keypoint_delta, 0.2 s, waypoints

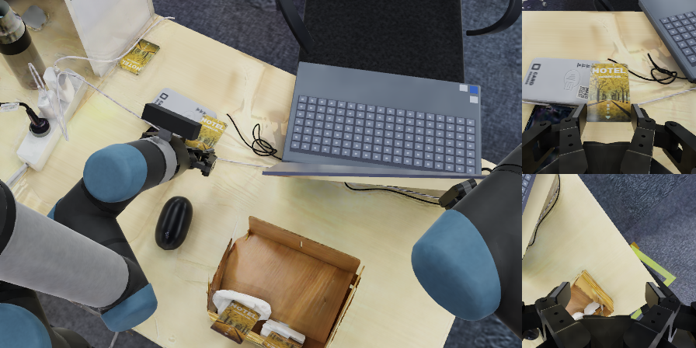R 255 680 238, 0 100 2, 39 2 -92, 85. L -122 912 535, 28 76 59, 90 1 -44, 49. Camera 984, 0 88 47, 100 0 0

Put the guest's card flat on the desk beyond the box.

L509507495504510472534509483
